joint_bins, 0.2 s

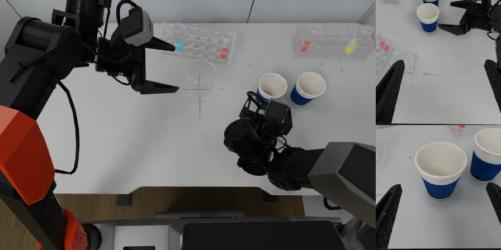R joints 50 114 -39 -28 -66 44, 332 -158 99, 90 -34 -26, -36 -93 0, 92. L joints -17 114 -112 51 -57 47, 336 86 266, 8 -90 -43, -100 -9 0, 87. Camera 50 53 698, 36 0 -93, 0 -100 0

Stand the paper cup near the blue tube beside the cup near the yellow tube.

done
